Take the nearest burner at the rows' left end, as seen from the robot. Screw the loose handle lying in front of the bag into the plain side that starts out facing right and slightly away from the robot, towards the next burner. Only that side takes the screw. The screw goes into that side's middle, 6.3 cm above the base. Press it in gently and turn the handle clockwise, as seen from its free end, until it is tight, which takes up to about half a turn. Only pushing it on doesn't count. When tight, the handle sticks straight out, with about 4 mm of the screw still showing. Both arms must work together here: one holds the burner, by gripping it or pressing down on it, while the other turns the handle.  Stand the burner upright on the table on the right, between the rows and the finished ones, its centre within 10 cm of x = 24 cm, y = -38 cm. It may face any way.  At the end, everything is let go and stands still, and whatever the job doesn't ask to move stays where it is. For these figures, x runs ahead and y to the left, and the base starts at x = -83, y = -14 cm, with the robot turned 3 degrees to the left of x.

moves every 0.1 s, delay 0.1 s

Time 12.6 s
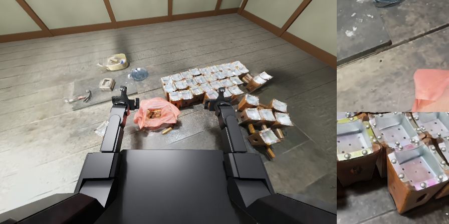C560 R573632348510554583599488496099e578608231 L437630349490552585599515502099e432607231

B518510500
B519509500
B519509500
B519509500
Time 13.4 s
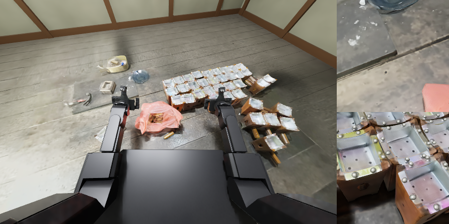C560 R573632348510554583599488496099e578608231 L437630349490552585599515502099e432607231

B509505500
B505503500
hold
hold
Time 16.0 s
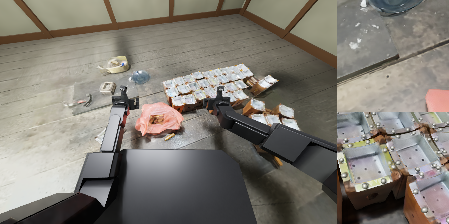C560 R571631349508553584599489498099e615576262 L437630349490552585599515502099e432607231

R508505496
R505503498
R504500500
R502501500
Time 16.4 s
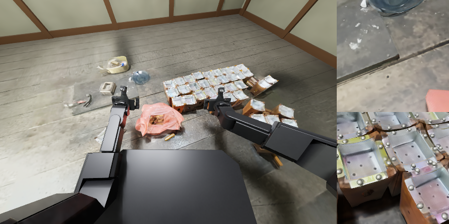C560 R573632349510554584599488496099e616574264 L437630349490552585599515502099e432607231

R501502499
R501502499
hold
hold
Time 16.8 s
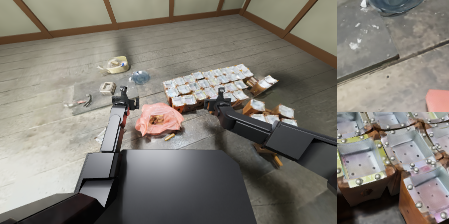C560 R573632348510554583599487496099e617573264 L437630349490552585599515502099e432607231

hold
hold
R493507491499492500500
R485513483498483500500
R486518475497480499500
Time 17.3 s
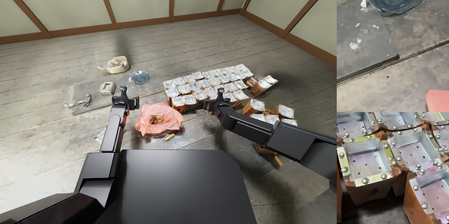C560 R571633347503554584599488504099e618572264 L437630349490552585599515502099e432607231

R487520474498481499500
R485522472498481499500
R484523472497480499500
R487523473497481498500
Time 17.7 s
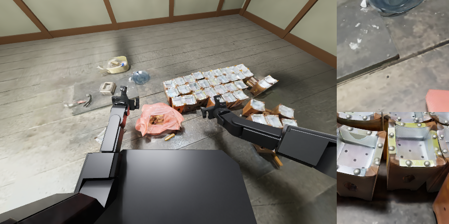C560 R562638339478555581594489532099e622568262 L437630349490552585599515502099e432607231

R492523476497482497500
R490522476498481498500
R490520478499481498500
R491519481498482497500
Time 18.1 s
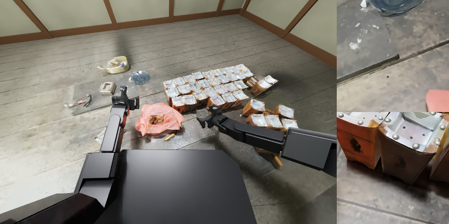C560 R555645328456557569581491558099e623567261 L437630349490552585599515502099e432607231

R491519481498482497500
R490519481499481498500
R489521480499481498500
R487522482499481498500
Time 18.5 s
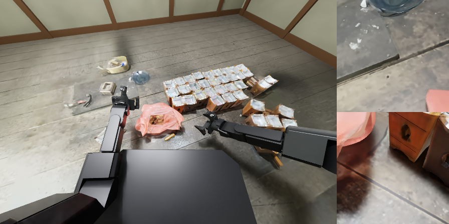C560 R550651319440559554561491579099e622565264 L437630349490552585599515502099e432607231

R482521482498481499500
R477521484498480500500
R477522485499480499500
R477525489499481498500
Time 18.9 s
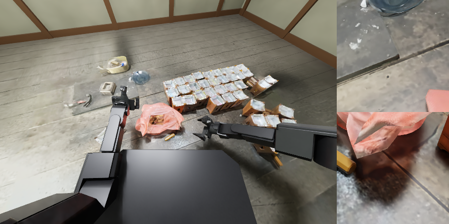C560 R544657310427560534537492593099e618567269 L437630349490552585599515502099e432607231

R475526490499480499500
R475527495499482499500
R479525499499485499500
R484521500500488498500
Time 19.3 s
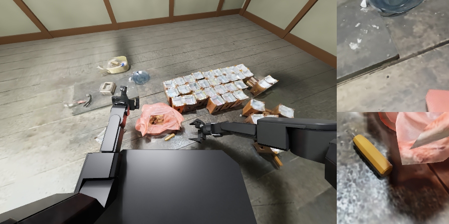C560 R534665305421560512511494599099e608571277 L437630349490552585599515502099e432607231

R492515502500494498500
R492512501500494499500
R491512500500493499500
R487512500500493499500
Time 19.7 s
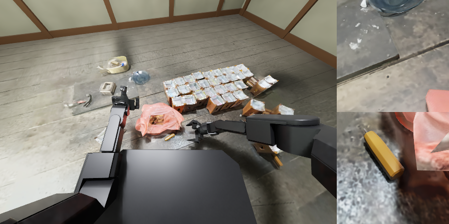C560 R532670305421561504501495600099e600573282 L437630349490552585599515502099e432607231

R487509500500494500500
R491509500500495499500
R493509501500495499500
R491508501500495499500
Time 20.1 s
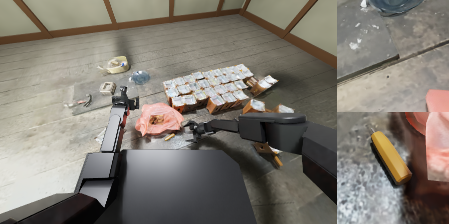C560 R529673304420560498494495600099e595575284 L437630349490552585599515502099e432607231

R489509501501495499500
R491506500501496500500
R494505500
R497503500
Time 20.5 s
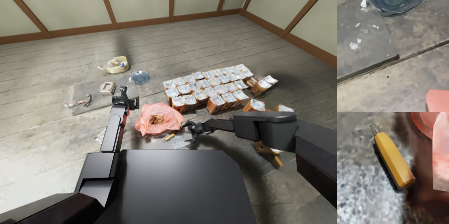C560 R527674305421560495489495599099e591576286 L437630349490552585599515502099e432607231

R497503500
R496502499
R496502499
R495502500
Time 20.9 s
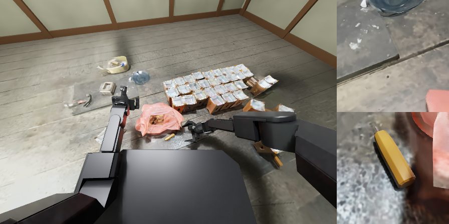C560 R527675305421561494489495599099e591576286 L437630349490552585599515502099e432607231

R497502500
hold
hold
hold
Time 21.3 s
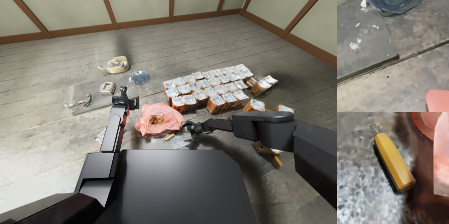C560 R526675305421561494488495599099e589576286 L437630349490552585599515502099e432607231

R493512497499501500500
R485522494498502501500
R477529491497503502500
R476532485497502502500
R489522490
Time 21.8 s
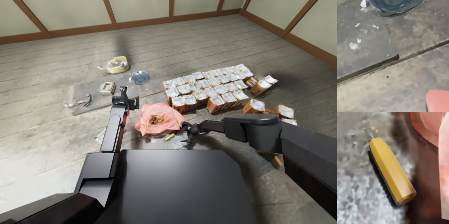C560 R519681304419558494490496599099e581581286 L437630349490552585599515502099e432607231

R493517496
R492514498499502499500
R490512499
R484510492499500501494
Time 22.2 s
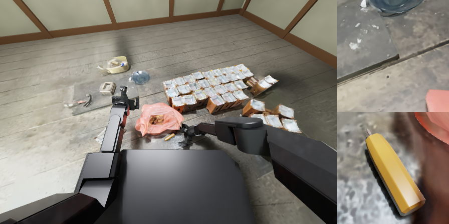C560 R516686304419559496492496600099e572585284 L437630349490552585599515502099e432607231

R488510492499500501494
R492511494
R493509495
R496506494
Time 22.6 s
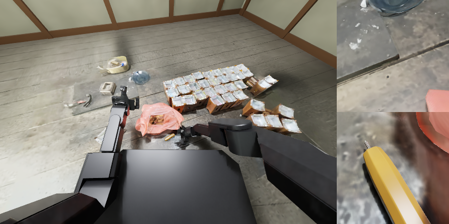C560 R510688303419558495492496600093e565587283 L437630349490552585599515502099e432607231

R496505494
R494505493
R491505493
R489505492
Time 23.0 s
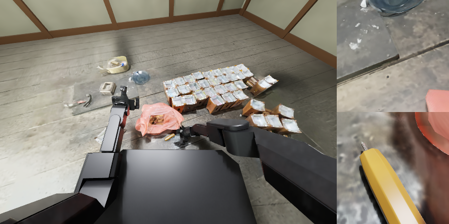C560 R509689304419558496492496600093e562588283 L437630349490552585599515502099e432607231

R492505492
R497504493499500500460
R500504494499500500460
R500503494499500500460
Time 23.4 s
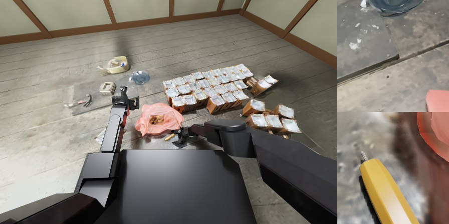C560 R507689303419558496492496600070e560588283 L437630349490552585599515502099e432607231

R500504494499500500470
R499503493499500500486
R499503494499500499496
R499501496
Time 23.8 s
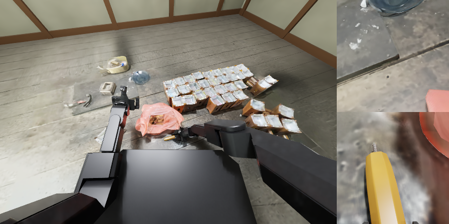C560 R507690302419558495492496600029e560589282 L437630349490552585599515502099e432607231

R499500499
R502501501
R503502501
R502501501
hold
R502501500
R503501501
R502501500
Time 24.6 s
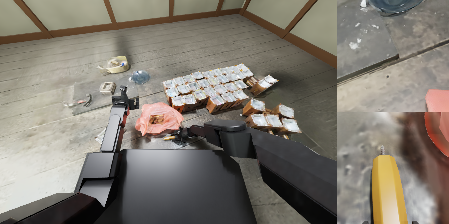C560 R506690301419558494491497600029e560589282 L437630349490552585599515502099e432607231

hold
hold
hold
R499501500500500501470
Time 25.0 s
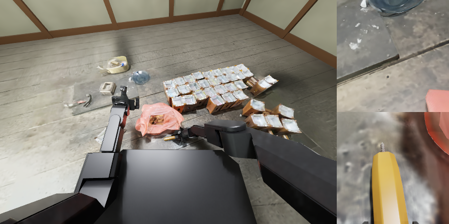C560 R507690301419558495491497600029e560589282 L437630349490552585599515502099e432607231

R500501500500500501470
R499502500500500499478
R499501500500500499478
R498500500500500500478
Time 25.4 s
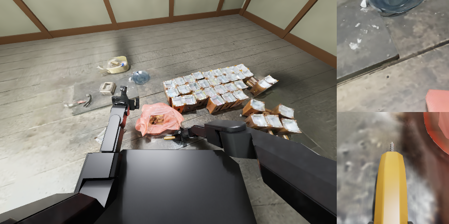C560 R507690301419558495491497600022e561589282 L437630349490552585599515502099e432608231

R511492498 L491503492497494497460
R524484497 L481505485494487495460
R525484498 L485501489496489495460
R518476505501502502490 L489503488496491495475
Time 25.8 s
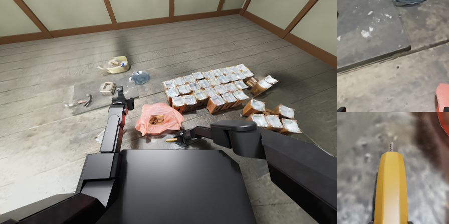C560 R513689297420560493490499600022e571587282 L432631346483556581599513512057e434608230

R506465509502503503490 L484505485495488494491
R500463504500502506490 L485504486496489494500
R505465505500503503490 L488504487496490495500
R502463505501504502490 L487504487496489495500
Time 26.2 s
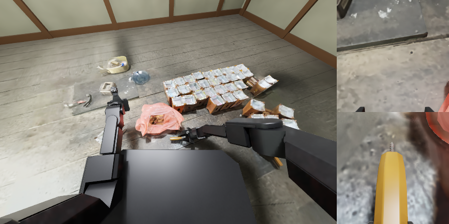C560 R519680298420560496495499600022e587581282 L426632342476563574597508525040e437609228

R499455505501504504490 L486504487496489495500
R501454507501505503490 L484504486495489495500
R501454507501505503490 L483503486495488495500
R500455506501505504490 L483501488496489495500
